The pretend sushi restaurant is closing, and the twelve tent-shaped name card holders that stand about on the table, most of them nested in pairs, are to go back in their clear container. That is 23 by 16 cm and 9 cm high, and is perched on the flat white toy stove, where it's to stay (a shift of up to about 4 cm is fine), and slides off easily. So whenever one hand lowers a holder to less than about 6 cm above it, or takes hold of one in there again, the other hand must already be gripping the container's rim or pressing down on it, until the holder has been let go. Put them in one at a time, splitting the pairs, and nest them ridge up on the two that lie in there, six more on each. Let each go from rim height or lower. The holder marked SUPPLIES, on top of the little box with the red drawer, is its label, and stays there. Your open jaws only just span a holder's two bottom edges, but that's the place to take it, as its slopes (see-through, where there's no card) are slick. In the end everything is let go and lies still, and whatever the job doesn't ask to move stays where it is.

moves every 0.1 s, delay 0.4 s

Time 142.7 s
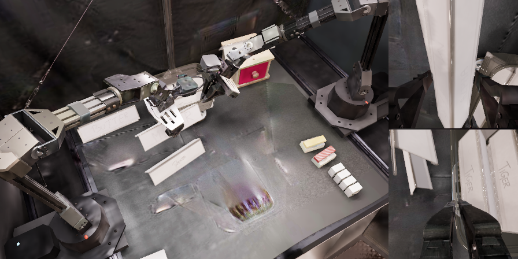C555 R502701417436571469458501591003 L476693389514598511443499582062

L484492539501504502490
L489495540501504501490
L494497542502504501490
L498497541502504501490
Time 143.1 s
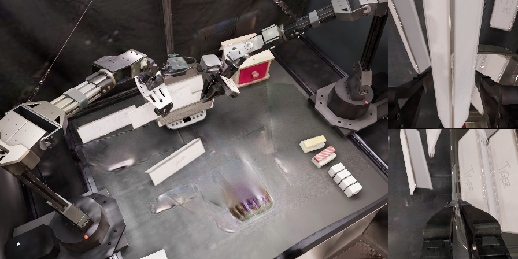C555 R502701417436571469458501591003 L469687402513598514448495585062

L509502538501504501490
L518505536501504501490
L523509532501504501490
L525515528501503501490
